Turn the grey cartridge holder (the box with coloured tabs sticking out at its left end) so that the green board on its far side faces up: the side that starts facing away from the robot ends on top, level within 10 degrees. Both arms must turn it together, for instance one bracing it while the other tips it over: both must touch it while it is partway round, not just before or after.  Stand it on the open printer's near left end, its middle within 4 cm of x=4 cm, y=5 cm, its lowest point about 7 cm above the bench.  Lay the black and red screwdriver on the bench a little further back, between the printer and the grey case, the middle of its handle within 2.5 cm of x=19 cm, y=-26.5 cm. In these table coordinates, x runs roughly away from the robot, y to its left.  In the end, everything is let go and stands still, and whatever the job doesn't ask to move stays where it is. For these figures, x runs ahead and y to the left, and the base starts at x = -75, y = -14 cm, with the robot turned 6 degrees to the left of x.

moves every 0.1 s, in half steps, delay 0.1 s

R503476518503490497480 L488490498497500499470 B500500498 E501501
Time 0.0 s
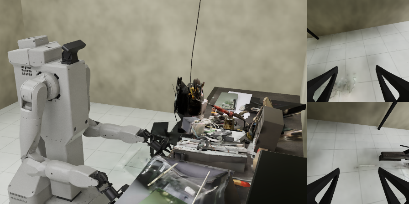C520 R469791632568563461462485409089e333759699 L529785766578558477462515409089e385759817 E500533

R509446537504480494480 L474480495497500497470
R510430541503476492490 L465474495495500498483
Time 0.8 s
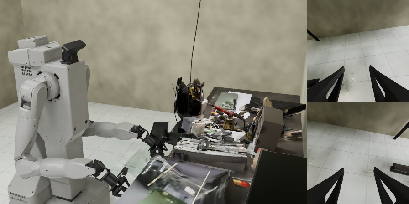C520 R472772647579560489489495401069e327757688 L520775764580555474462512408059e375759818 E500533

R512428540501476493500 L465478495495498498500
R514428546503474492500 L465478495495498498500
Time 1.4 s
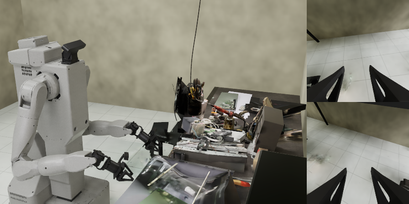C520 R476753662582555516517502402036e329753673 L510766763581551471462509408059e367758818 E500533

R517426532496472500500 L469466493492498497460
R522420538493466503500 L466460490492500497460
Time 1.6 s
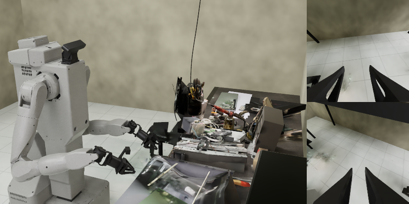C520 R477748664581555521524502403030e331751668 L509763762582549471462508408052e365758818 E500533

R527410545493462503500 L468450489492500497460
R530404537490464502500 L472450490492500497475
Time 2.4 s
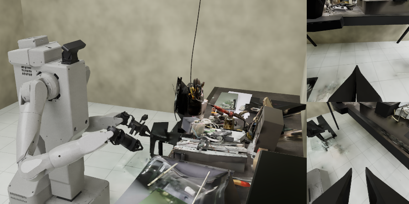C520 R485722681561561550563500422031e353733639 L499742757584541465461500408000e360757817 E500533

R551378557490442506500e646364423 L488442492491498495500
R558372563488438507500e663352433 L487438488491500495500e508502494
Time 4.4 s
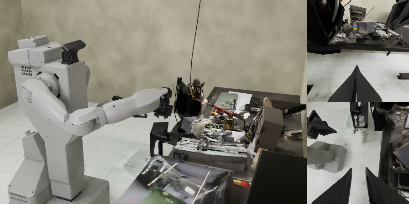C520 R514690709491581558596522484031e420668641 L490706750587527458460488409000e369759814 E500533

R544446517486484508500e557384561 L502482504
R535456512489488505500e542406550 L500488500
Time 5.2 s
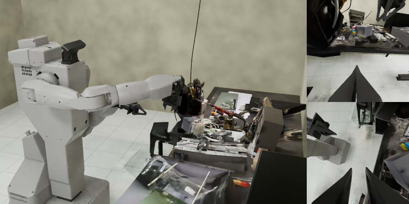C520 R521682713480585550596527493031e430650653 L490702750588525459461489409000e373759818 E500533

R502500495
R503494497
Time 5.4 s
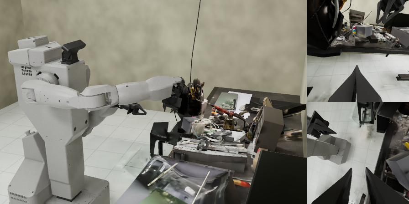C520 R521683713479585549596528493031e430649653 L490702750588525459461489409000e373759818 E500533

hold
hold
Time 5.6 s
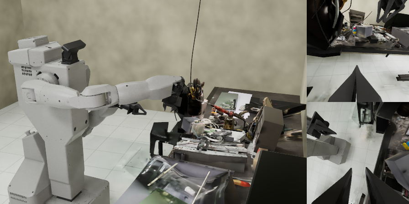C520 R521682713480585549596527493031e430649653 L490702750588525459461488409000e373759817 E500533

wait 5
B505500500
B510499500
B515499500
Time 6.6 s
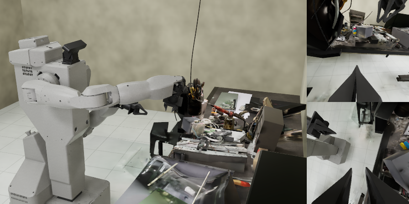C520 R523682712480585549596526493031e432648652 L492702749588525460461488409000e375759816 E500533

B520497500
B520497500
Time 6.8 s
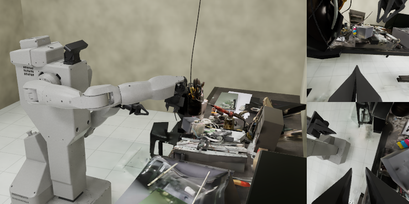C520 R525682711480585549596526493031e434648651 L495702748588525460461488409000e378759815 E500533

B520497500
B520497500
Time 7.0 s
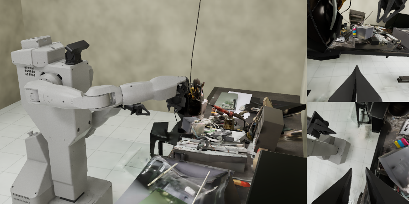C520 R528682710480585549596526493031e436648650 L497702747588525460461488409000e380759814 E500533

B520496500
B520496500
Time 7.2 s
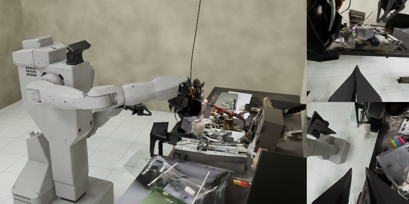C520 R529682709480585549596526493031e438648649 L498702746588525460461488409000e381759813 E500533

B520496500
B520496500
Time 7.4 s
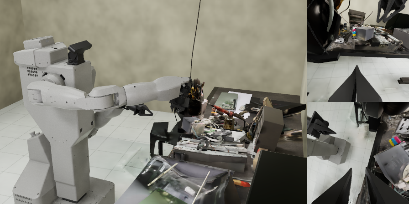C520 R531682708480585549596526493031e440648648 L500702745588525460461488409000e384759812 E500533

B520497500
B519497500
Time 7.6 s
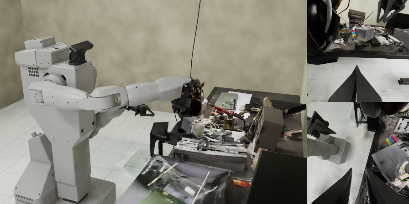C520 R533682707480585549596526493031e442648647 L503702744588525460461488409000e386759811 E500533

B519497500
B519497500
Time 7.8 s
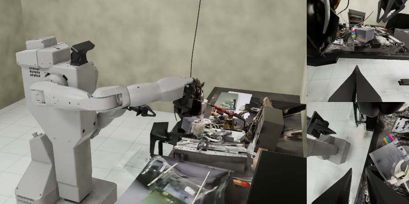C520 R536682706480585549596526493031e445648645 L505702742588525460461488409000e388759810 E500533

B520496500
B520496500
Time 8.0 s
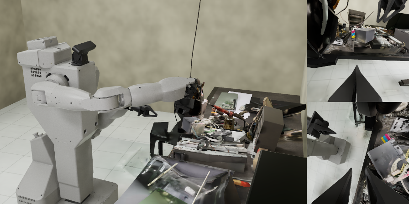C520 R538682705480585549596526493031e447648644 L507702741588525460461488409000e390759809 E500533

B520496500
B520496500
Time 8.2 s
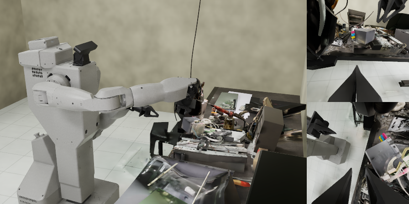C520 R540682704480585549596526493031e449648643 L509702740588525460461488409000e392759808 E500533

B520497500
B520497500
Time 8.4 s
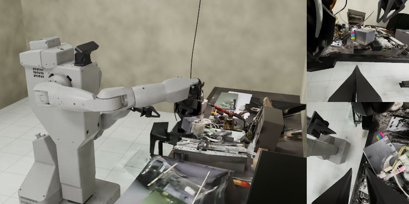C520 R542682702480585549596526493031e451648642 L511702739588525460461488409000e394759806 E500533

B520497500
B520497500
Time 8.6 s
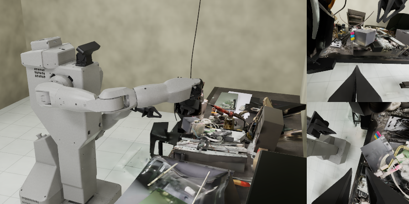C520 R544682701480585549596526493031e453648641 L513702738588525460461488409000e396759805 E500533

B519496500
B519496500
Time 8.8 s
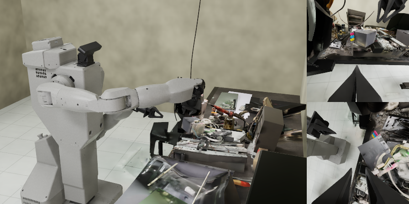C520 R546682700480585549596526493031e455648640 L515702737588525460461488409000e399759804 E500533

B519496500
B520497499
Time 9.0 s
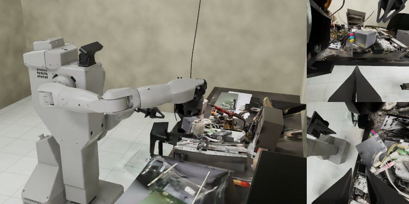C520 R549682699480585549596526493031e458648639 L518702736588525460461488409000e401759803 E500533

B520497500
B520497500
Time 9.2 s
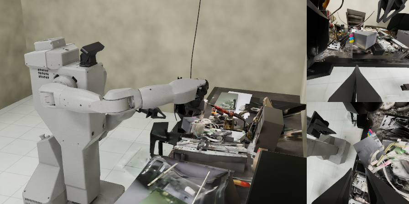C520 R551682698480585549596526493031e460648637 L520702735588525459461488409000e403759802 E500533

B520497500
B520496500
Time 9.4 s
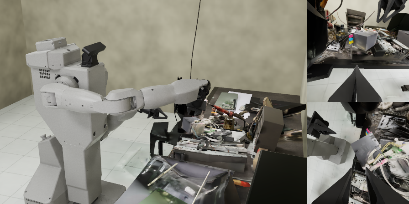C520 R553682697480585549596526493031e461648637 L522702734588525459461488409000e405759801 E500533

B520496500
B520496500
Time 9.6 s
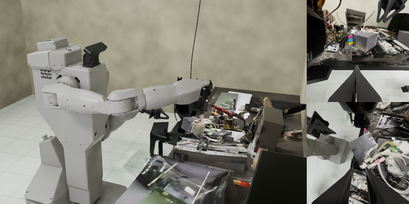C520 R555682696480585549596526493031e464648635 L524702732588525459461488409000e408759800 E500533

B520496500
B520497500
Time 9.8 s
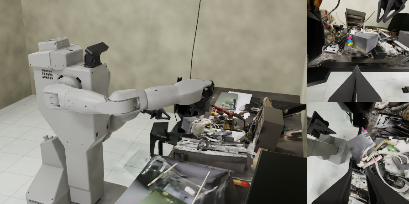C520 R557682694480585549596526493031e466648634 L526702731588525460461488409000e410759798 E500533

B520497500
B519497500
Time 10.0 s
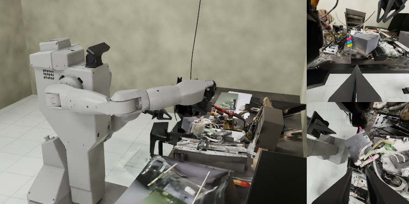C520 R559682693480585549596526493031e468648633 L528702730588525460461488409000e411759797 E500533

B519497500
B519496500
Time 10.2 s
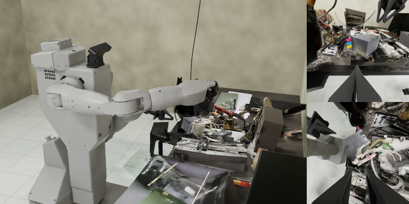C520 R562682692480585549596526493031e470648632 L531702729588525460461488409000e414759796 E500533

B515497500
B510497500
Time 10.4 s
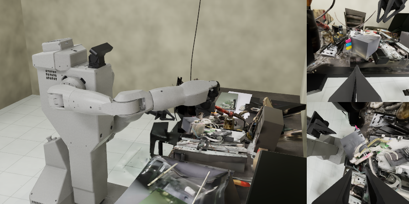C520 R563682691480585549596526493031e472648631 L532702728588525460461488409000e415759795 E500533

B506498500
hold
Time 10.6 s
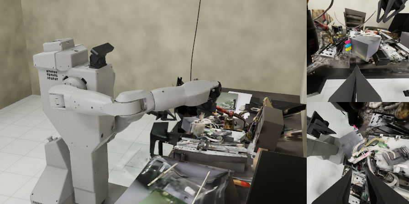C520 R564682691480585549596526493031e473648630 L534702727588525459461488409000e417759795 E500533

hold
hold
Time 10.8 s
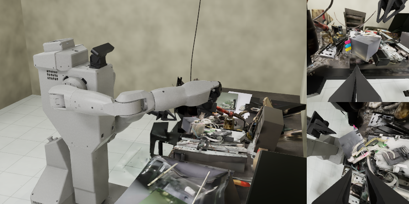C520 R565682691480585549596526493031e473648630 L534702727588525459461488409000e417759794 E500533

hold
R506530500500496500500 L527504491499498498500
R512556497502492499500 L550508486499496498500
R512556497501492502500 L548506485
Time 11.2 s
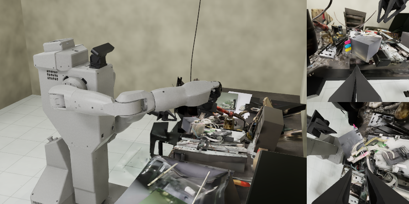C520 R565683690480585549597525495031e474649631 L536703726588525460462488408000e419759794 E500533

R505558502499494503500 L541496490e549500504
R506544508 L536494494e549498514
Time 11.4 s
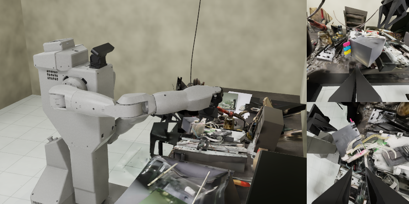C520 R566690689478585548596526497031e475652632 L541703725589525461463488408000e423759792 E500533

R503536507502496499500e506506508 L536500492500498500500
R503526503e503500507 L524498496
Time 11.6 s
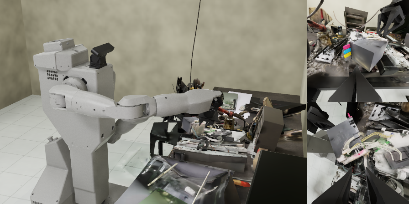C520 R567695690478585548597526499031e475654633 L545703725589525462464489408000e428759793 E500533

R501520502 L517498495e532496519
R502512506 L518498497e538494534
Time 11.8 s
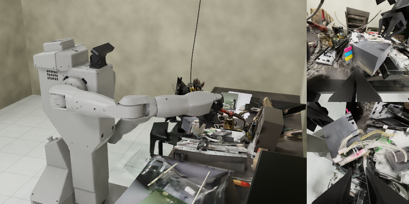C520 R567698690477585548596526500031e475654633 L547703724589525462465486407000e431759794 E500533

R499514507 L521498498
R499516507 L520496502
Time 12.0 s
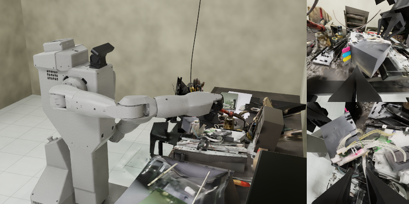C520 R567699690478585548597526499031e475655633 L549703724589525462464488408000e433758796 E500533

R498518505 L516498496
R498518505 L516498496e532492530
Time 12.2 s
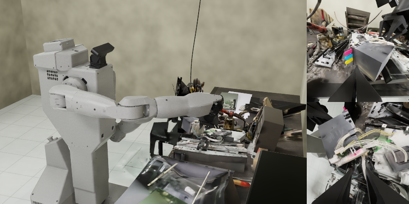C520 R567700690478585548597526499031e475655633 L550703724589525462464488407000e435758796 E500533

R498516505 L514498497e538490541
R498510505 L511496500
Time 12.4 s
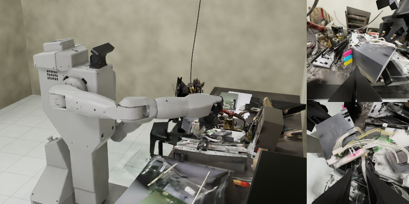C520 R567701690478585548597526499031e475656633 L551703723589525462464486408000e437758797 E500533

R500504504 L507498506
hold
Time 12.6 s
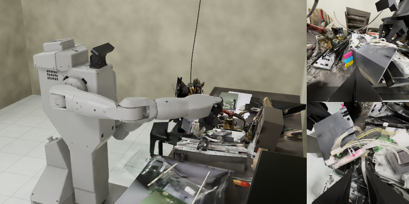C520 R567702691478585549597526499031e475657633 L552703723589525462464488407000e440757801 E500533

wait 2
R496500510 L501502491
R492498518 L503502481
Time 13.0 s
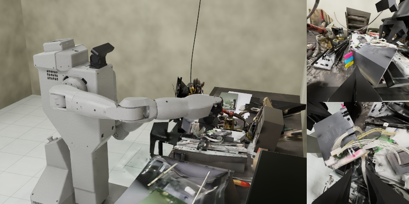C520 R567702691478585548597526499031e475657633 L552703723589525462464488407000e440757801 E500533

R486498523 L505502474e525494507
R480498521 L505498474e530494509
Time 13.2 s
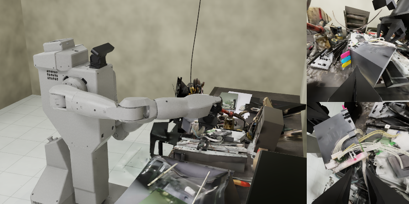C520 R566702693478585548597526500031e475657633 L552704721589525462465487407000e441757800 E500533

R476496510 L502496480501506497500
R466494507503504503500 L498498475499514498500
